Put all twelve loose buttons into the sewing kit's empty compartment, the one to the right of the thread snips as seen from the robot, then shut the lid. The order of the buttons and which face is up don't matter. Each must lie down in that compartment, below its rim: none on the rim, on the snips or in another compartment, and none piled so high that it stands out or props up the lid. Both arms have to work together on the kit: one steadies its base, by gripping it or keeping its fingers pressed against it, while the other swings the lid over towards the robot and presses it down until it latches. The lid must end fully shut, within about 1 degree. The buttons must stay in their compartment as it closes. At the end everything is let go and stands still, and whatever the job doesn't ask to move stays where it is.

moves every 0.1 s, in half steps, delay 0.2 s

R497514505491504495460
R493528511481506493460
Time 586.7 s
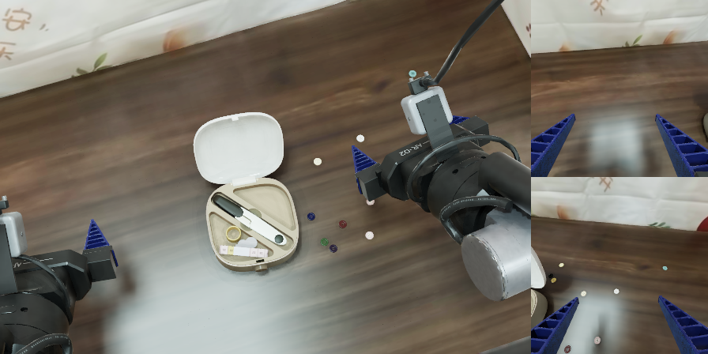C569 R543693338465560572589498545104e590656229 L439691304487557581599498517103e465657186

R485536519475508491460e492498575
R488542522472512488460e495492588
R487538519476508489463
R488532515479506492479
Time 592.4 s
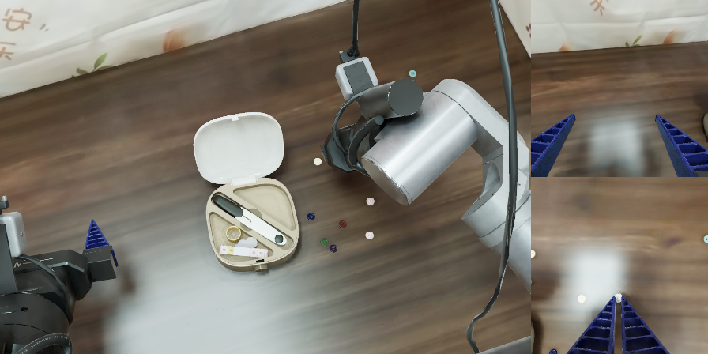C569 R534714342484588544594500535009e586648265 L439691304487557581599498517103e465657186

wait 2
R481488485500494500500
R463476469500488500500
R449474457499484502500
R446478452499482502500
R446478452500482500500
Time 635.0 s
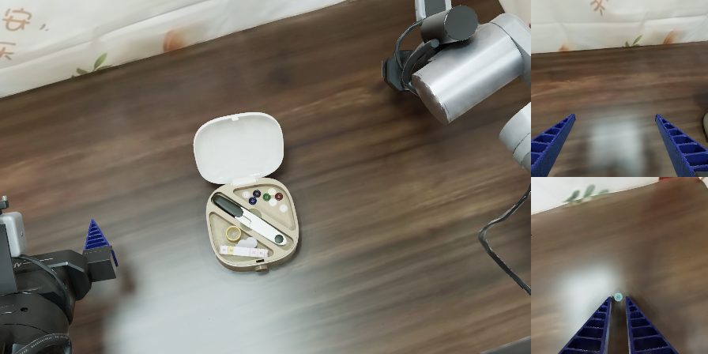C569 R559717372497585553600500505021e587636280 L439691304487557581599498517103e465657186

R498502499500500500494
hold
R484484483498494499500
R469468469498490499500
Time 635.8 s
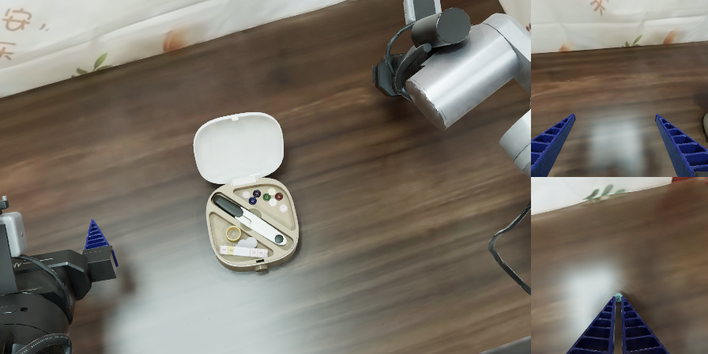C569 R555714368495585552600501509010e589637279 L439691304487557581599498517103e465657186

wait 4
R482492481500494500500
R462484463498488499500
R448482455498484499500
R446480454499484502500
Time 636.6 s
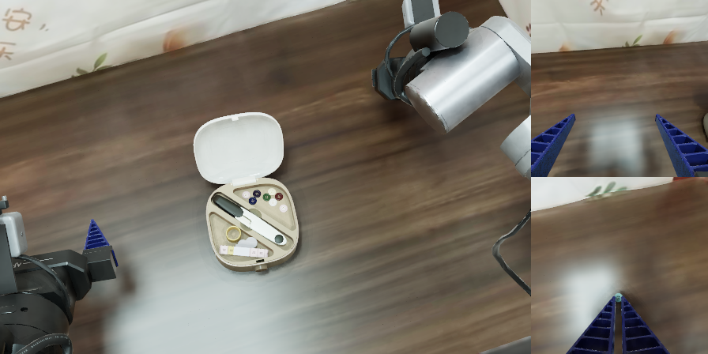C569 R553713366494585552599500512010e590638278 L439691304487557581599498517103e465657186

R449482451499484502500
R470490471500490500500
R468492471500490500500
R455488459498488499500
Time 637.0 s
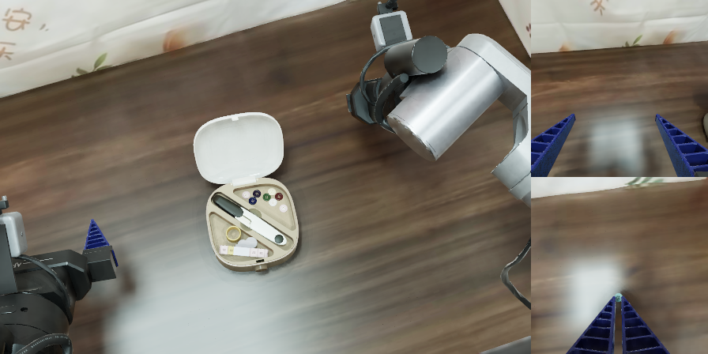C569 R543709356488586550597500523010e592640275 L439691304487557581599498517103e465657186

R443486450498484499500
R465490470500490500500
R467494468498490499500
R458492458498486499500
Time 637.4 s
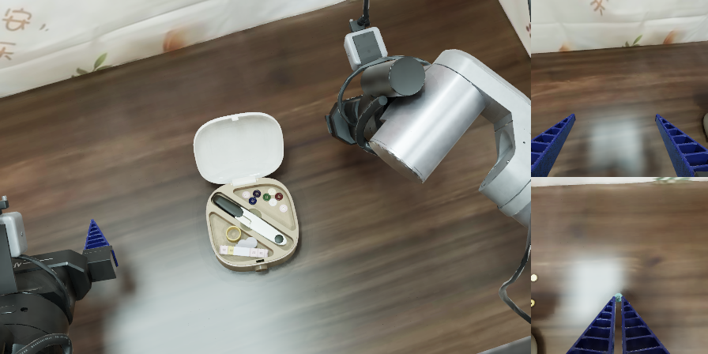C569 R535707349485586548595500531010e591641273 L439691304487557581599498517103e465657186

R443488450498482501500
R467492470499490502500
R465494470500490500500e484512490
R456494457498486499500e478512488
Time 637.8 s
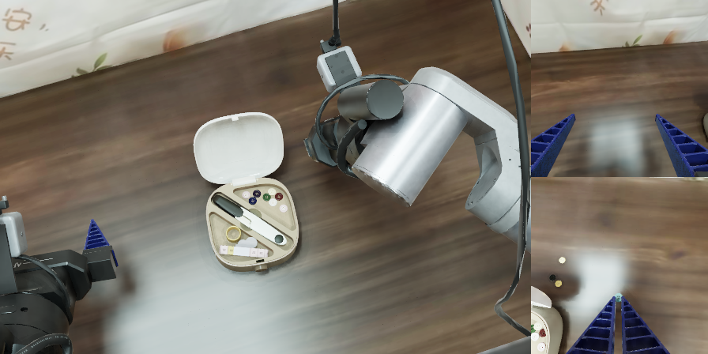C569 R527705341481587546592500539010e590643272 L439691304487557581599498517103e465657186

R442490447498484501500
R467494470500490500500
R465496470500490500500
R455498459498486499500
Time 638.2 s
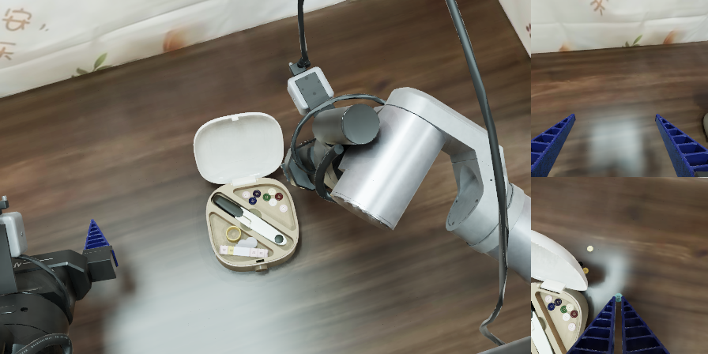C569 R519704333477587543588500547010e587645270 L439691304487557581599498517103e465657186

R441496449498484501500
R445502452498484499500
R446508452498484499500
R460510464500488500500
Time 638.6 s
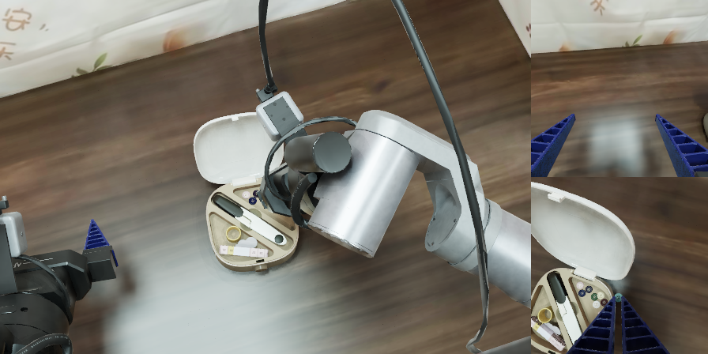C569 R510704324473588540583500555010e583646269 L439691304487557581599498517103e465657186

R473510476500492500500
R487506488500496500512
R495502497500498500512
R504494507512492509507
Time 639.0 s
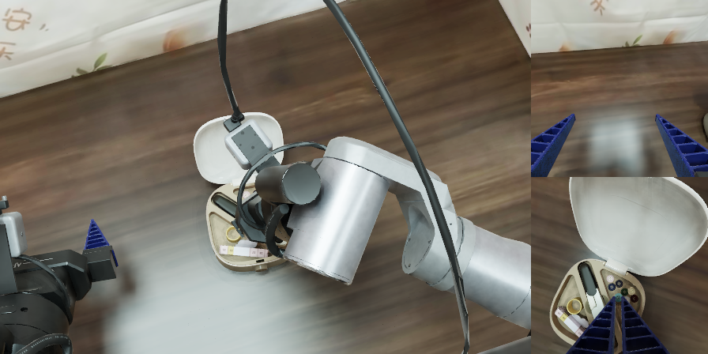C569 R503706317471588537579500561011e581647268 L439691304487557581599498517103e465657186

R510490515522486518500e571502482
R521494514523484521500e586500473
R519492515523484523500
R524494517523484523500
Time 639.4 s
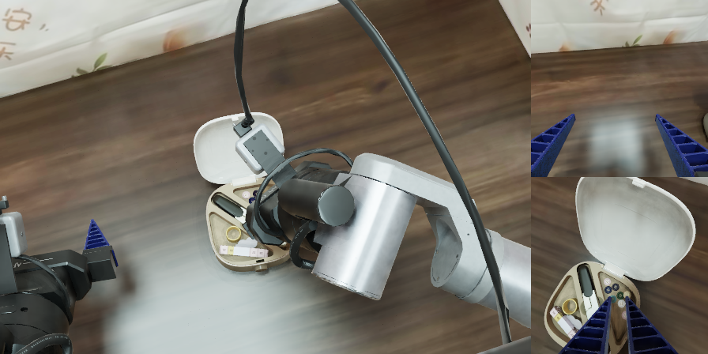C569 R504705320461581544575500567020e589647265 L439691304487557581599498517103e465657186

R527494522523484523500
R530500527520482524500
R532506529517480523500
R533518532514478518500
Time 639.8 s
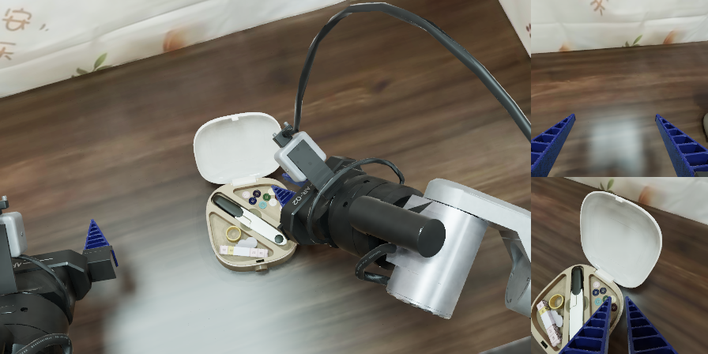C569 R508703324441564550565500576020e605645260 L439691304487557581599498517103e465657186

R525528530512474516500
R511536530510470511500
R501540527507466504500
R501524519506478500500
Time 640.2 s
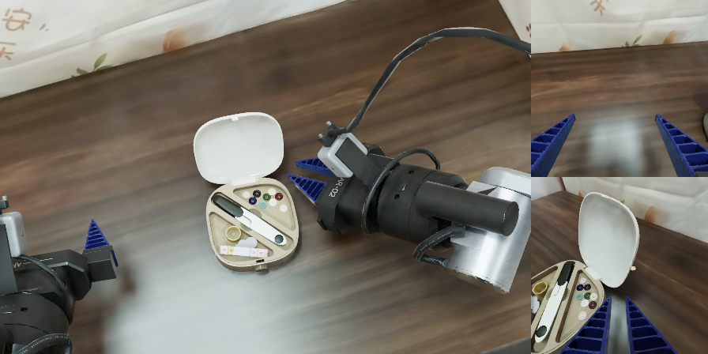C569 R512706329423549542549502587020e613635267 L439691304487557581599498517103e465657186

R495518517505482497500
R480516511500480500500
R483512516502480499500
R489510511502484499500
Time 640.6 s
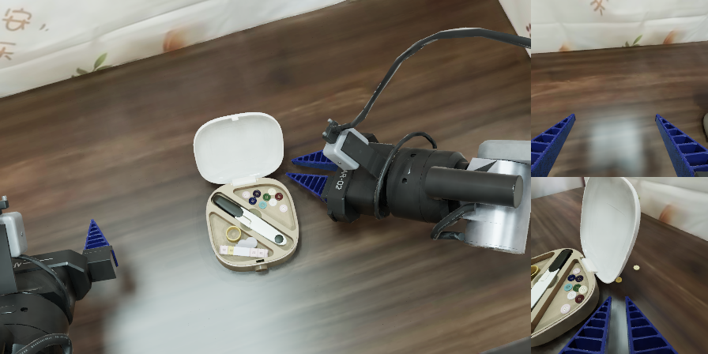C569 R511711331416546530534501594020e604626283 L439691304487557581599498517103e465657186

R487508509502488499500
R485504508502490499500
R488502507501490498500
R488502507500490500500
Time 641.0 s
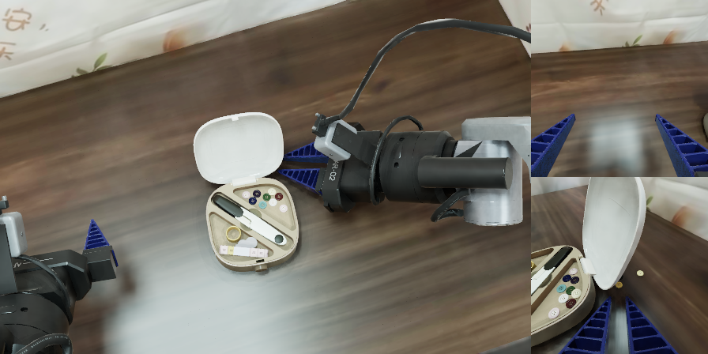C569 R508714333414547521524501597020e595624288 L439691304487557581599498517103e465657186

R487502509502490501500
R490502506502492499500
R494500507
R497498503
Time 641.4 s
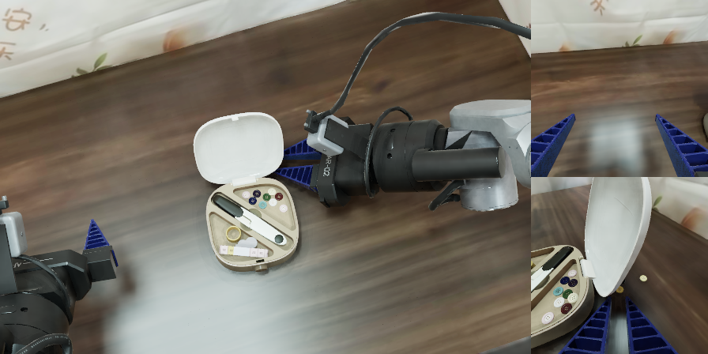C569 R505715334413547515517501599020e588625289 L439691304487557581599498517103e465657186

hold
R498496501
R498496501
hold
hold
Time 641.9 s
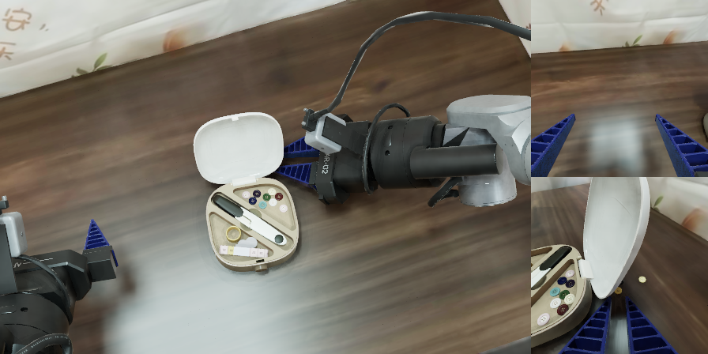C569 R505715334413547514516500599020e587625289 L439691304487557581599498517103e465657186

hold
R487510503
R472520503
R482516499
R500512500
R504512501
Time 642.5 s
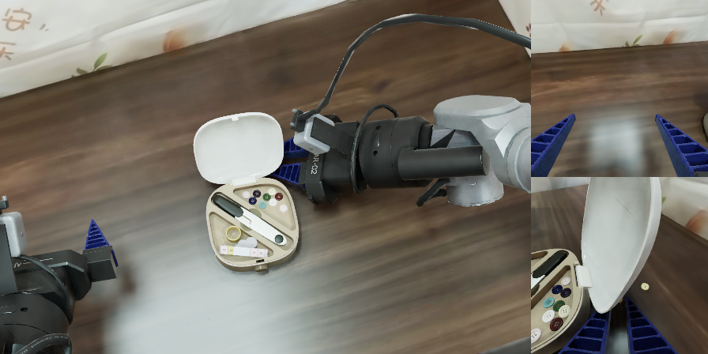C569 R501716335413547514515500599020e583627288 L439691304487557581599498517103e465657186

R501510498498502499486
R502506499500502500486
R502504499500502500494
R502504501
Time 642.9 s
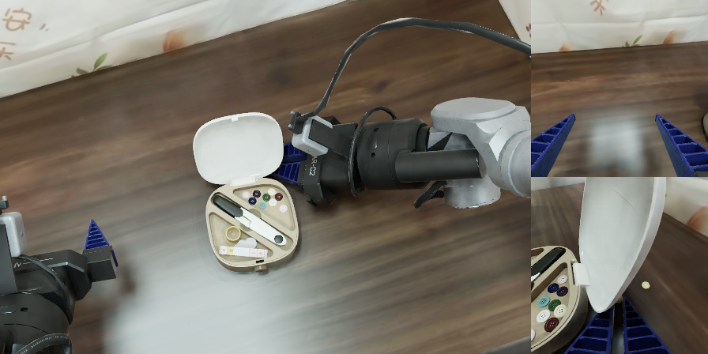C569 R501717335413547514516500599011e581628287 L439691304487557581599498517103e465657186

R523486492
R543470485
R528474489e556482500
R499490489e518502494
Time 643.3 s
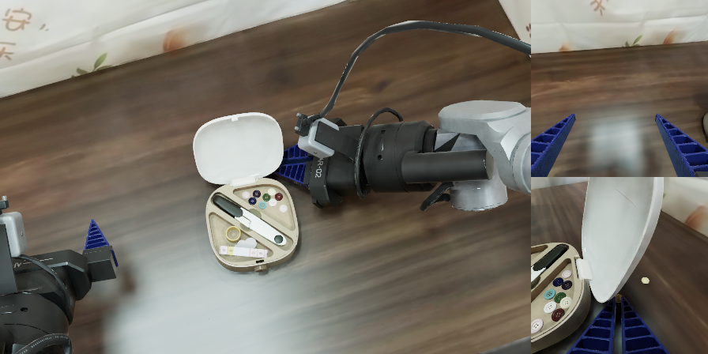C569 R505716334413547515517499599009e585627288 L439691304487557581599498517103e465657186

R494496498
hold
hold
hold
